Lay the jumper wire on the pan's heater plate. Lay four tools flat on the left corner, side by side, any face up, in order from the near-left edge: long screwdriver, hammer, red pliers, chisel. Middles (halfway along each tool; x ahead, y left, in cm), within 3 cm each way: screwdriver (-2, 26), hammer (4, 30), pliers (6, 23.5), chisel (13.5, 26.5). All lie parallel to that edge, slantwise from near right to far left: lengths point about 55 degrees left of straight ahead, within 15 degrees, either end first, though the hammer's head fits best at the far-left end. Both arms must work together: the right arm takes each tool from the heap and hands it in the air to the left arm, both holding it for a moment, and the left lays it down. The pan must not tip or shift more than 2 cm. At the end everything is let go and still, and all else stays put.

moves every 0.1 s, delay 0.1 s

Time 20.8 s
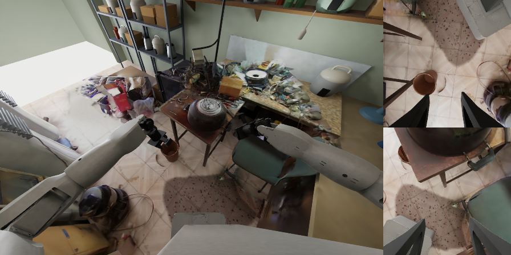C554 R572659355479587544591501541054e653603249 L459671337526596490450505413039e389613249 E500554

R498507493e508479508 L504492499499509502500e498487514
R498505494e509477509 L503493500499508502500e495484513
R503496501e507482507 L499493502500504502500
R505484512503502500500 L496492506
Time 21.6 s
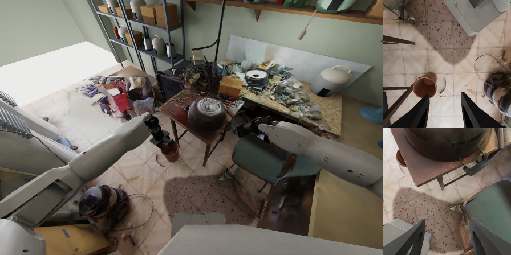C554 R572658357480586546591499541054e655597252 L461670335520596483438499422039e389610255 E500554

R501496501 L499498501
R501498501 L499498501
hold
R500498500
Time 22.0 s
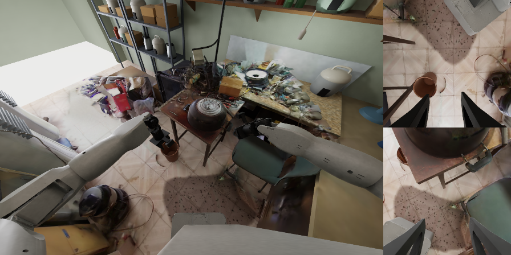C554 R572659356480587545591500541054e656597252 L461670335520597483438499422039e389610255 E500554

R500498500
R500498500
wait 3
B505500501
B510500501
B515500500
B519500500
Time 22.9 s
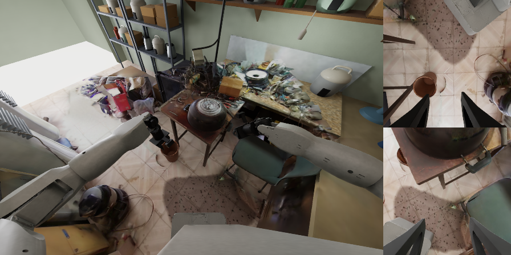C554 R572658356480587545591500541054e656597252 L461670336520597483438499422039e389610256 E500554

B520500500
B520500500
B520500500
B520500500
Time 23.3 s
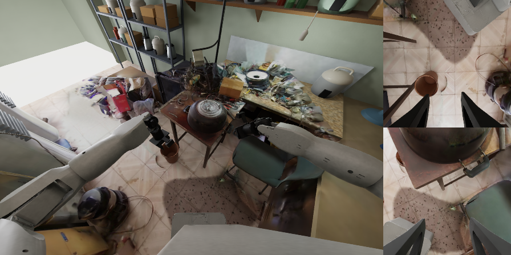C554 R572659356479587545591500542054e657598253 L461671334520597483439499421039e391611253 E500554

B520500500
B520500500
B520500500
B520500500
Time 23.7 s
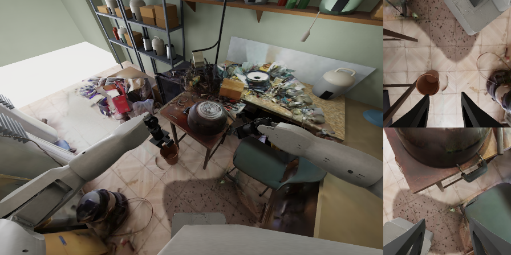C554 R566656351480587545591500541054e650595247 L455668331520597483438499421039e383607250 E500554

B520500500
B520500500
B520500500
B520500500
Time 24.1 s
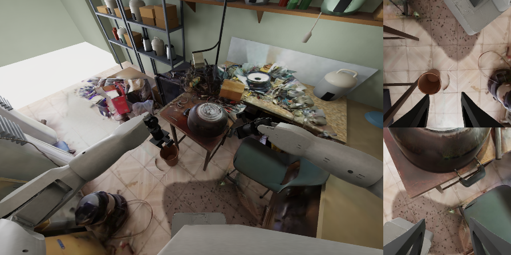C554 R571657357480587545591500541054e655596253 L460669336520597483438499421039e389608255 E500554

B520500500
B520500500
B520500500
B520500500
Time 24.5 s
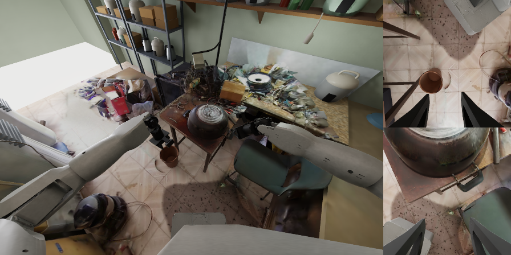C554 R571657357480587545591500541054e655596253 L460668336520597483438499421039e389608256 E500554

B520500500
B520500500
B520500500
B520500500
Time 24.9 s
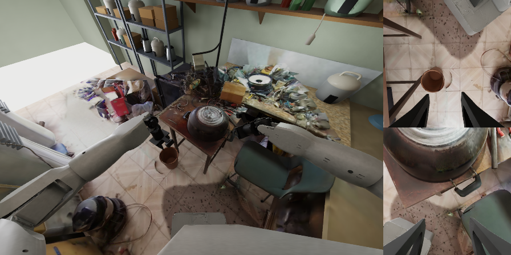C553 R573657359480587545591500541054e657596255 L462668338520597483438499422039e391608258 E500554

B520500500
B520500500
B520500500
B520500500
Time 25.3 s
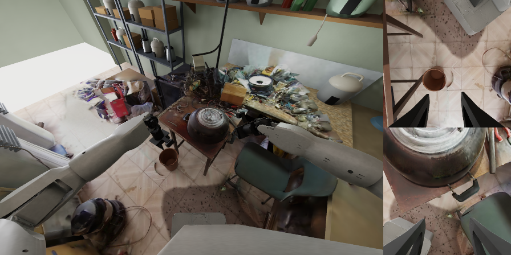C553 R568660354480587545591500541054e652598250 L457671333520597483438499421039e386611253 E500554

B521500500
B521500500
B521500500
B520500500
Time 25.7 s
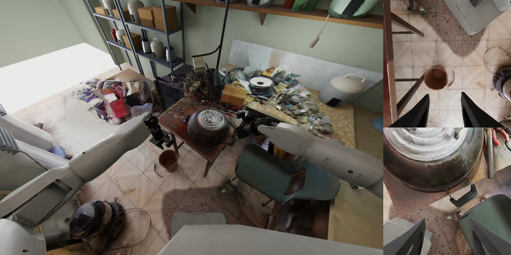C554 R572658359480587545591500541054e655596254 L460669338520597483438499422039e389609258 E500554

B520500500
B520500500
B520500500
B520500500
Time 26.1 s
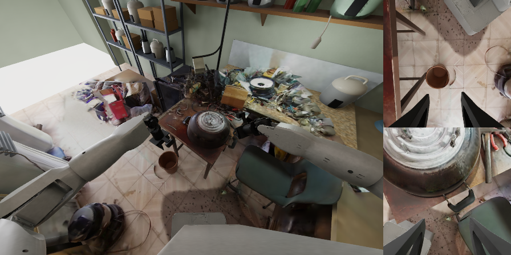C554 R569658358479587545591500542054e654597255 L458669336520597483439499421039e388609255 E500554

B520500500
B520500500
B520500500
B520500500
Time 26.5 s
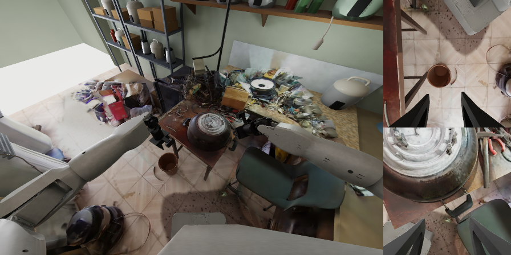C554 R570657356479587545591500541054e654596253 L458669335520597483438499421039e388609254 E500554

B520500500
B520500501
B520500501
B520500500
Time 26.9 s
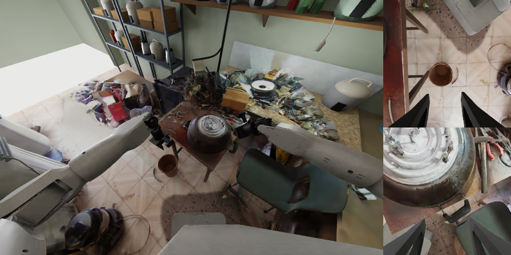C553 R572653361479587545591500541054e656592257 L461665339520597483439499421039e390604258 E500554

B520500500
B520500500
B520500500
B520500500
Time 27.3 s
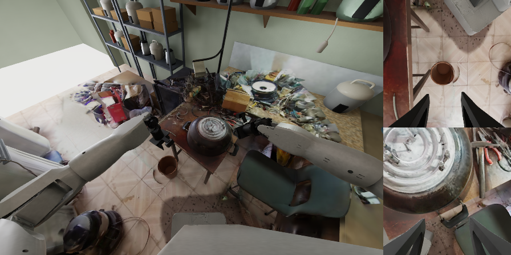C553 R570657358479587545591500541054e654595255 L459668337520597483439499421039e388608256 E500554

B520500500
B520500500
B520500500
B520500500
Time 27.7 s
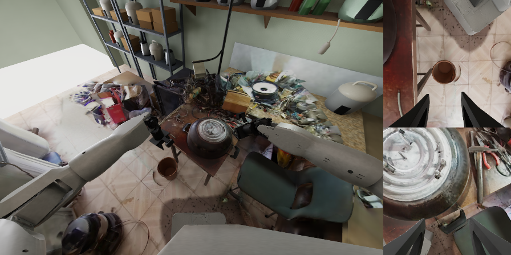C554 R572654356480587546591500541054e656593252 L461665336520597483438499422039e389605255 E500554

B520500500
B520500500
B520500500
B520500500
